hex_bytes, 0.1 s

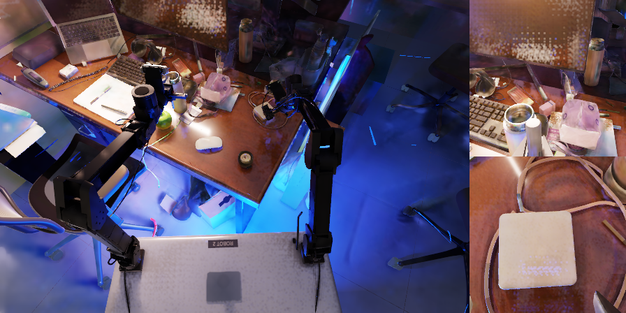R 164 808 757, -32 79 52, 85 0 52, 84. L -228 580 673, 12 11 99, 99 0 -12, 8. Camera 886, 0 84 54, 100 0 0

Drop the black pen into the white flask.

8008008008008008000B8800800800800800800FFF
